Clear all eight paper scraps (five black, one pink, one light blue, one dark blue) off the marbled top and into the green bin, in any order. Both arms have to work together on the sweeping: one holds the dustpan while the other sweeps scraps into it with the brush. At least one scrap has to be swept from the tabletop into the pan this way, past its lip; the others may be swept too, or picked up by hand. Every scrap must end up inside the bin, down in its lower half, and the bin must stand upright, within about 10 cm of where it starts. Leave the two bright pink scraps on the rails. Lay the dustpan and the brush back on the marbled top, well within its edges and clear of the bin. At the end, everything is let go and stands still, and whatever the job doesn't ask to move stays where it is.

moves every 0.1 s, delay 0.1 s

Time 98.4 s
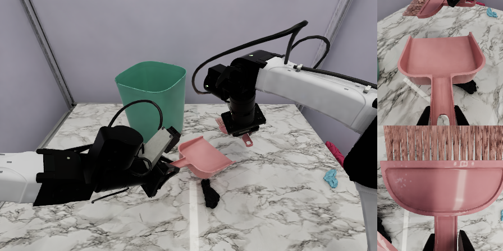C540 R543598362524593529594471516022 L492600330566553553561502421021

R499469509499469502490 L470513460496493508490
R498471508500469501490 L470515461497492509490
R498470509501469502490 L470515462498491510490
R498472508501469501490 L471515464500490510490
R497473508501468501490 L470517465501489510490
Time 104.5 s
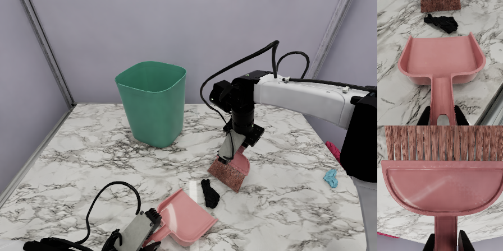C540 R546614366524595522428501569022 L482625298555557561572505430021

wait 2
R493501496501499499490
R487500492502498499490
R483501487501499500490
R480502482499499501490
R482503480498501502490
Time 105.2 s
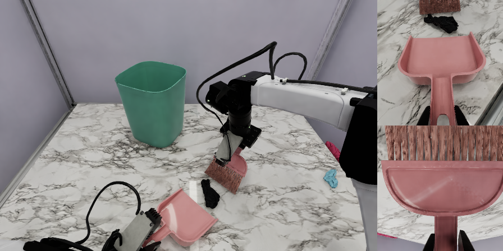C540 R542614364523594524426501567022 L482625298555558561572505430021

R483504480497502503490
R484505478495503504490
R484505477493503505490
R489505481493502504490
R491505482493502505490
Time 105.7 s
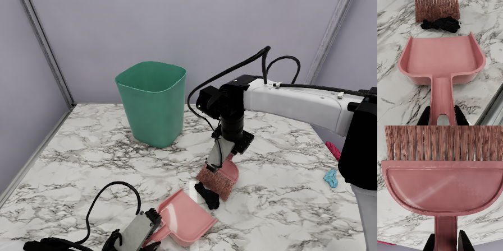C540 R535614358519596522426499567022 L482625298555558561572505430021

R491505484492502505490
R491505484492502505490
R492504485493501504490
R492504486493501505490
R492504486492501505490
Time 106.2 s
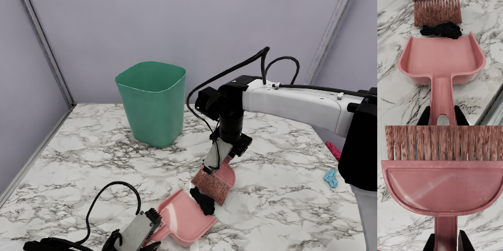C540 R533615355514598517426499568022 L482625298555558561572505430021

R492504485491501506490
R492504485491501506490
R494504488492501505490
R496503490494502503490
R498503492495501502490
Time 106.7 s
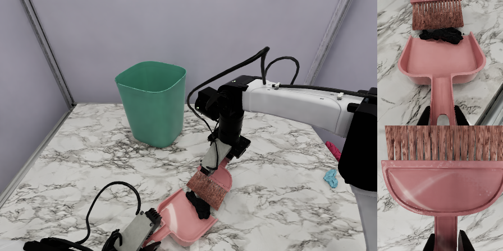C540 R530616352509599511426499568022 L482625298555558561572505430021

R499502493496501501490
R500502494497501501490
R500502494497501501490
R500502495497501501490
R501502495
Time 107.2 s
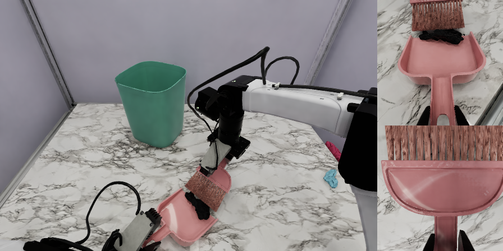C540 R529616351507599509426499568022 L482625298555558561572505430021

R501502496
R501502497
R502502499
R502502499
R502502499
hold
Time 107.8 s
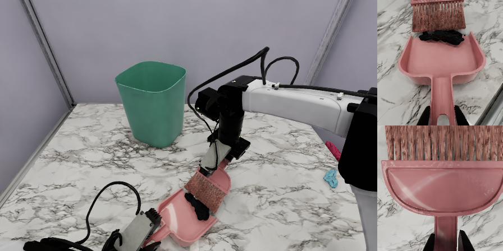C540 R529616350506600507427500568022 L482625298555558561572505430021

hold
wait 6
R497499497
R494499492501500499490
R490499489
R487499487
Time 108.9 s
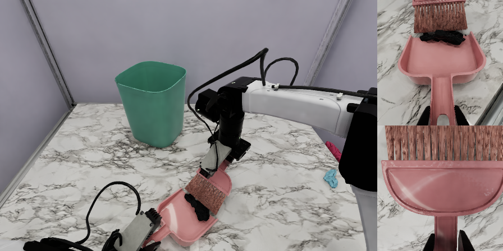C540 R529617349507600506427501569022 L482625298555558561572505430021

R488499487
R493499492
R496499494
R497499495500501499490
R495499494
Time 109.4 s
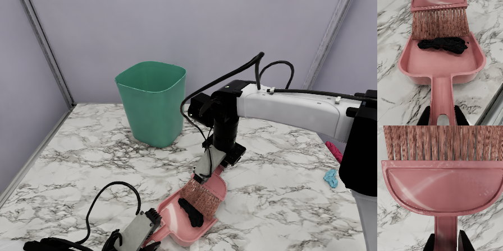C540 R525617345507600507427500568022 L482625298555558561572505430021

R494499493
R493499492
R494499494
R496499497
R498499499
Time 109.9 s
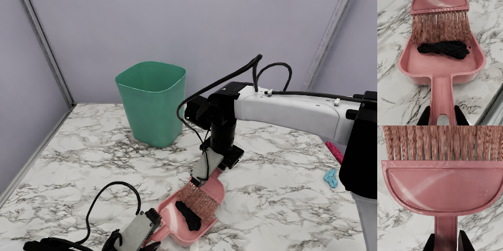C540 R524617343507600506427501568022 L482625298555558561572505430021

hold
hold
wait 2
R498499501
R498499501
hold
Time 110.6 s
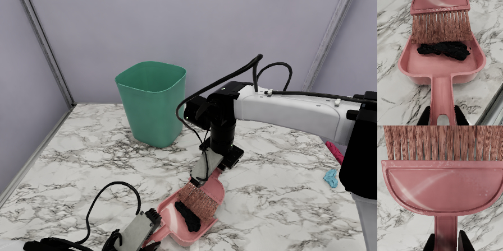C540 R523616342507600506427501569022 L482625298555558561572505430021

R500502501
R501503501
R500503501
R500503501
R501494502
R502485503
R507472507501500502490
R513466510502500503490
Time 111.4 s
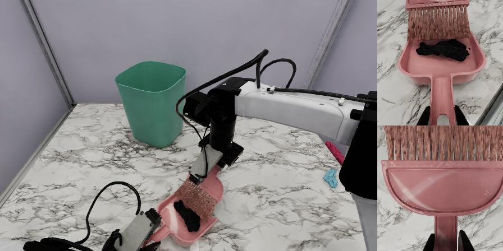C540 R522612343505600508427498568022 L482625298555558561572505430021

R515472508502499502490
R524474514503505504490
R529474518504510506490
R532477518505516508490 L500496499502500497490
R533483516504521508490 L500492499505500495490
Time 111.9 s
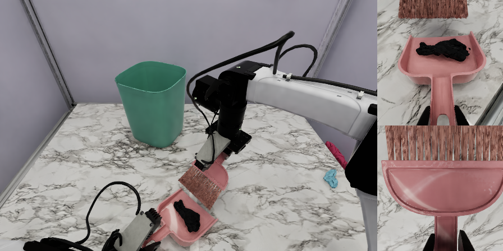C540 R528605348503599510431495572022 L482625298555558561572505430021

R529492512503524508490 L499487499509499491490
R523496512503526509490 L497481500513498488490
R520499511503527510490 L499473501516497483490
R520499511503528511490 L502465502517496479490
R519498510504528512490 L508449507513494479490
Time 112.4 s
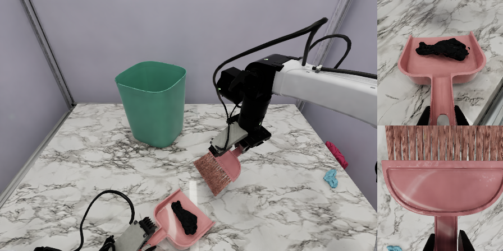C540 R540603351502599511455491589022 L479627296557552564569512429021

R519498509504528512490 L515434510509493479490
R517498508504526512490 L517425517505491481490
R515499508504524511490 L519419520504491482490
R512500507504521511490 L515426524503491485490
R513501507504520510490 L509436528503491489490
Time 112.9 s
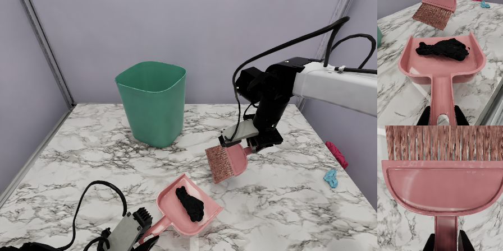C540 R549604352499599513485487598022 L483611297561541567571509430021

R514502507505519511490 L507441529502492492490
R515501507505519511490 L508441528501493491490
R516502508506519511490 L508438528501494490490
R516502509506519511490 L507437528501495490490
R515503509506518510490 L506438529501495490490
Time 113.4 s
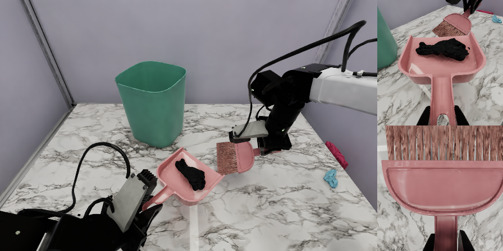C540 R557606352497599516508485599022 L484597307556541572576510435021

R515504509506518510490 L505437530502495490490
R515504510507519510490 L503437530502495491490
R515504510507518510490 L502437530502495491490
R514503510507519510490 L500436530502496492490
R513503511507519510490 L498437531502496493490
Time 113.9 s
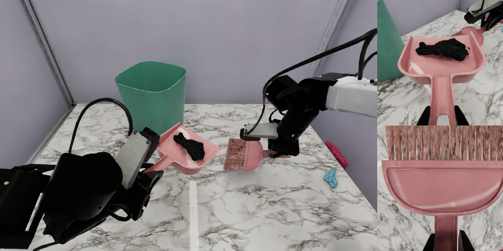C540 R565609352496598519530483594022 L484582318552543574579511439021

R512503510506519510490 L497441530503496494490
R513504510506519509490 L495444531502496495490
R513504510506519509490 L493447531502496496490
R512503509506519509490 L492449531501496497490
R513503509506520509490 L489449532502496496490
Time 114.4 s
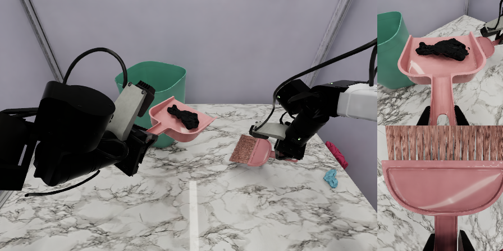C540 R571612353495597523551483585022 L481567329547546575581512442021

R514503509506521510490 L488450533501497496490
R512503509506519509490 L490456529502497496490
R514504509507521509490 L489459529502498495490
R515505509507523510490 L489462529503498494490
R518508508507526510490 L487464535503498493490
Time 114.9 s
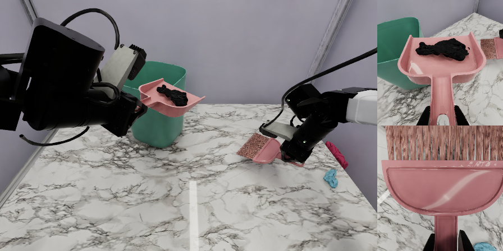C540 R577615353496597525570485570022 L475557340542552575582513444021

R520508509507527511490 L486462540505497491490
R518509509508527511490 L488465541507498488490
R518510509508528511490 L489468541509499487490
R517512509508528511490 L491470542512500485490
R518514510509528511490 L494470545515500484490
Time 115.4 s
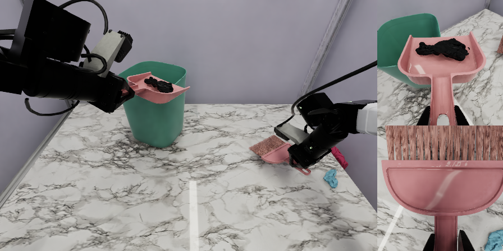C540 R585620351497596528589490544022 L466556352539555574584511447021

R517519510509527511490 L500476546517500484490
R515521510509524510490 L503480544517501485490
R510515511509518508490 L507476535517501486490
R505513513509513506490 L511473529516501487490
R502512513509508505490 L512470524516500488490
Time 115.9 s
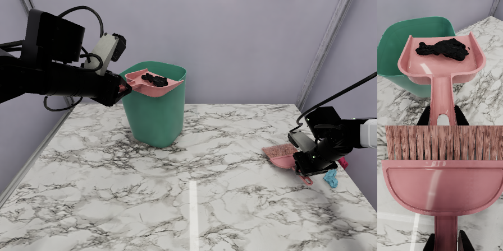C540 R591628350499595530598496517022 L462560364542551575585507448021

R502514511507506504490 L512470523515499489490
R503513510506504503490 L509473521514498490490
R502512510505503503490 L507473519513498491490
R502513509505502503490 L505472517513498491490
R501515506504502502490 L505471516512498491490
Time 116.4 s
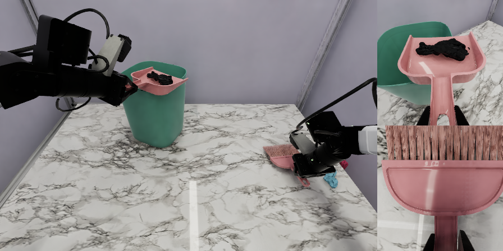C540 R592631351499594534599497512022 L465561367544548576584507447021

R501515505503502502490 L504472516512497491490
R501514506503501502490 L504473516512497491490
R501513506503501502490 L503471515512497491490
R501511506503501502490 L502470514512497491490
R501508505503501502490 L502470514512497491490
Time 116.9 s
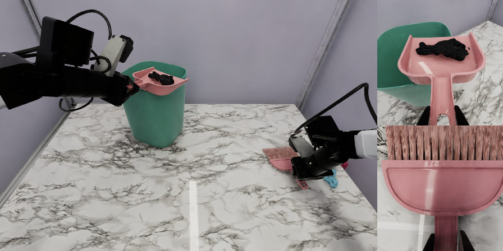C540 R592635351498594534599498511022 L465562368544548576584507446021

R501506506503501502490 L502470514512497491490
R501506505503501502490 L502471513512497491490
R501506504503501501490 L503474510510498492490
R501506504503501501490 L503478508509499493490
R501505504 L502481506507499495490
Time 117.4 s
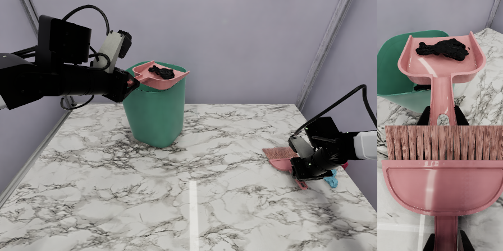C540 R592636351498593535599498511022 L466559370545543578585506447021

R501503505 L501485505505499496490
R501502503 L500489503504499497490
L500493501502499498490
L500495500
L500498499
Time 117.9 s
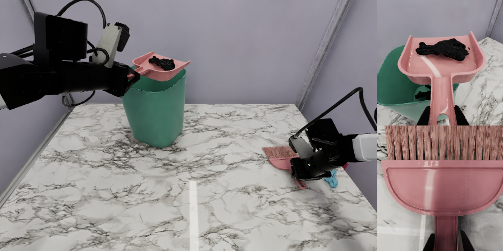C540 R592637353498592538600499510022 L466555372546536581586506449021

hold
hold
L500499498
hold
hold
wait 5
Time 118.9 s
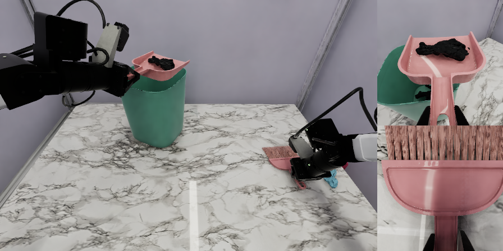C540 R592637353498592538600499510022 L466555372546536581586506449021

L500498499
L500497499
L500497500
L500497500
R500500498499500500534 L502495500498500496490
R500500498499500500534 L505493500495500494490
R500500499499500500531 L508489500491499489490
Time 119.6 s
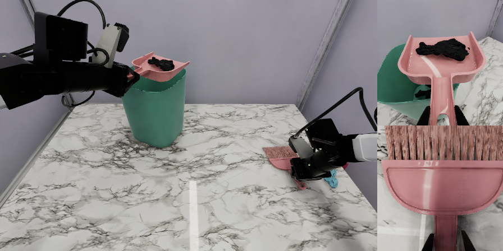C540 R592637353498593538600499510038 L466555371546537581586505449021

L511491502486498485490
R500499502 L514499504482498483490
R500499502 L515509506478498483490
R500487502 L513516506475498484490
R499476502 L511516506475497484490
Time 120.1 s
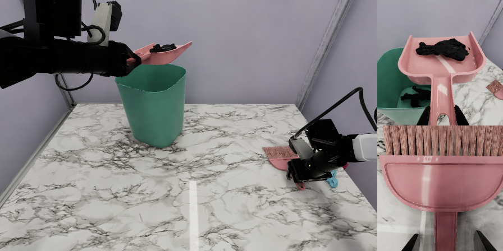C540 R592637352498593536600499510054 L469545371550535579587485452021

R499461503 L508514506477497485490
R499446507504500501500 L507514506479497486490
R499442507504500501500 L507515506480498488490
R503448502503502501531 L507515508479497487490
R507457497500504500531 L507515509478497486490
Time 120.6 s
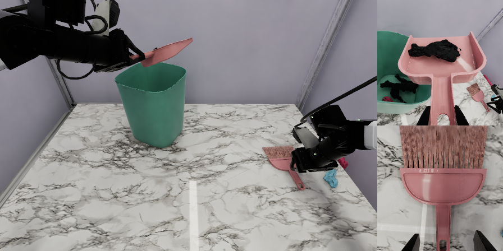C540 R592624353498593537600499510060 L471544373555542572582457463021

R518465491500510501520 L506515510477496485490
R527467490501516501500 L505516510476496484490
R534472489502521501500 L504516511476496484490
R536475490503523500500 L504516511475496484490
R537483491503523499500 L503517512475496484490
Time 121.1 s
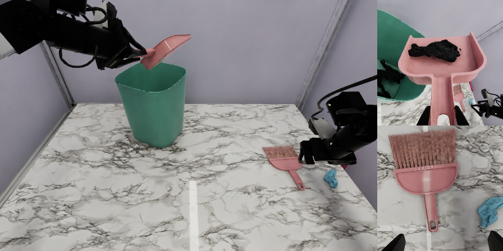C540 R598616351500593536600500498085 L472543376558545567575438477021

R538489491503523499500 L503517512475496484490
R537497492502524499500 L502519512475496484490
R535504492502524499500 L501518513475496484490
R531514493501524499500 L500518514475495483490
R528521495501523498500 L499518514475495483490
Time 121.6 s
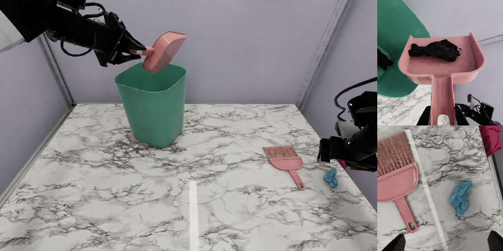C540 R612615346511594533595500468085 L471543381564548560559420501021

R521523502502517498500 L498519514475496483490
R515525507503512498500 L497518515475496483490
R510527510504507498500 L495518516475496483490
R508526512505505498500 L494518517475496483490
R508524513505503497500 L494519516476497484490
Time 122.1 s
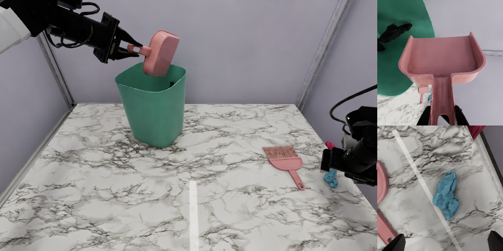C540 R616625343515595528589499454085 L468544387569548555540412526021

R508521514506503497500 L495519514477498485490
R508513513506502497500 L497518509482499489490
R507510512506502497500 L499517506485501491490
R507507512505502497500 L501516504488501493490
R507508510504502498500 L501515504489502494490
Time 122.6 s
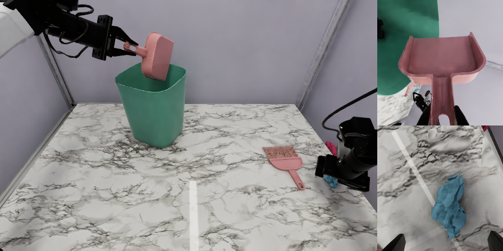C540 R617633345516594529588499453085 L464545391572547551525413543021

R507507508503502498500 L501516505491502496490
R506506507503502498500 L501516505493502498490
R505506506503502498500 L502517504494502499490
R505506506503502498500 L502516503494502499490
R505507505503502498500 L502516503495502499490
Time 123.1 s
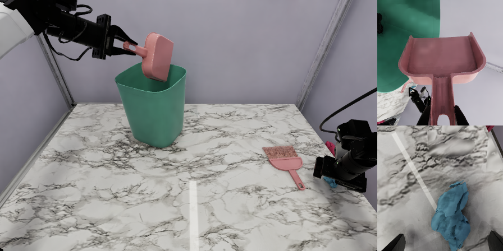C540 R617636346516594529588500453085 L464545391574546549522414547021

R505506506503502498500 L502516503495503500490
R505504506503501498500 L502515503496502500490
R505502506503501498500 L501514504496502500490
R505502504502501498500 L500508501
R505501503 L500502499
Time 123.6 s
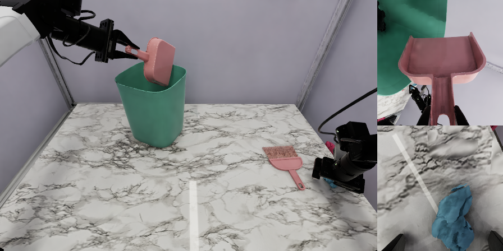C540 R618638347516594531588500453085 L465549393575547546522416550021

R504502502
R504502502
R504502501
R504501500
R503501499
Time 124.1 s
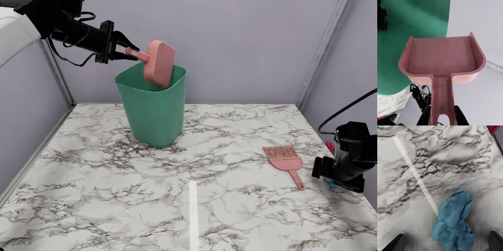C540 R618638348517593532588500452085 L465549392575548545522417551021

R502501498
R501502498
R501501498
R501502498
R501502498
R500502498
R501501498
R501501498
R500502498
R500501498499501500460 L496488495503498500490
R500501498499501500460 L492477491505497500490
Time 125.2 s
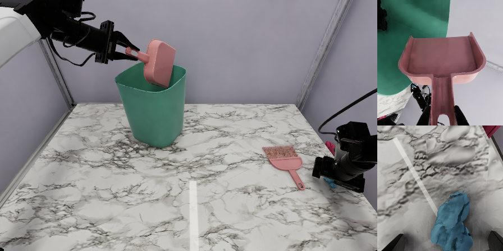C540 R618638348518593533588500452078 L465549392575548545522417550021

R500501497499500500460 L484467485510495503490
R500501496498500500460 L475457479514493505490
R499501496498500500460 L473454477516492506490
R499501495498500500472 L467459476517491510490
R499501495498500500472 L464471479516489513490
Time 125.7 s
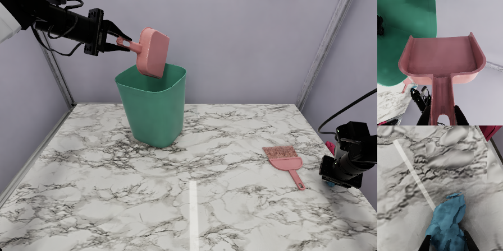C540 R619638349519592534587500451029 L460539387572544553523412542021

R499501496498500500472 L461488482513488517490
R499501496 L458497484512486520490
R499491497 L456502483511486522490
R499481497 L455504483511486524490
R499466498 L458508484509487523490
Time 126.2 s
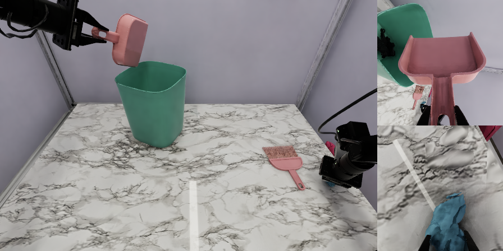C540 R619638348519593532587499451029 L449533379557547568536412530021

R498452502 L461512486507487522490
R498444511505499501490 L466515489504488519490
R491438523511496502490 L471519491502489518490
R483440527513494503490 L474520492501490517490
R476442530513491504490 L475522491500490517490
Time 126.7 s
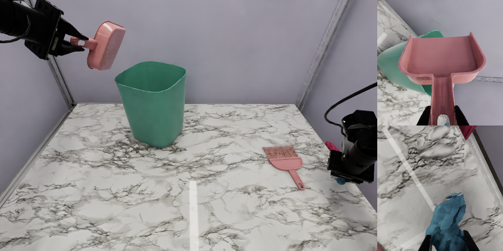C540 R619627344520595524587494450029 L438537374538553576551419530021

R477452528513492504490 L481516492500493513490
R471454531514490506490 L482518490499493513490
R465455531516489507490 L481522490498492514490
R463455533517488508490 L482525490497492514490
R459452536519487509490 L483531489496492516490
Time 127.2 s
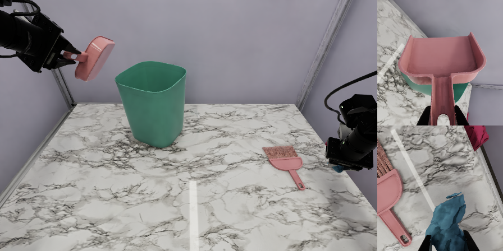C540 R613617349517594528591496458029 L432544371525559577561429535021

R457450536519487510490 L482535489495491517490
R464455532518489509490 L484528490497492514490
R460454533518488509490 L484529490496492514490
R458454531518488510490 L482531490496491515490
R451449533519486510490 L483538488495491517490
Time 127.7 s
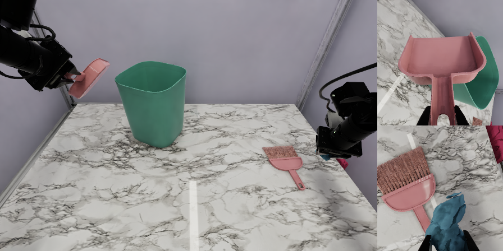C540 R604610354510593536595502468029 L429556367511567573568442544021

R447447534520485511490 L484544488494491518490
R447447532519485511490 L485544488495491519490
R447448530518485512490 L485542489496491519490
R446448529518485512490 L486539490498491519490
R444450528517484512490 L487536491500491518490
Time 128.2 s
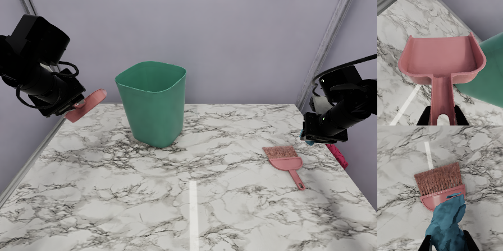C540 R590600361500589546598509483029 L427574362494576564577462552021

R455459524515487511490 L487523495502492513490
R455458523515487511490 L488523495503492513490
R453455523515487511490 L488524495504492514490
R456454523515488511490 L490523495504492513490
R450451523516486511490 L491526493504493514490
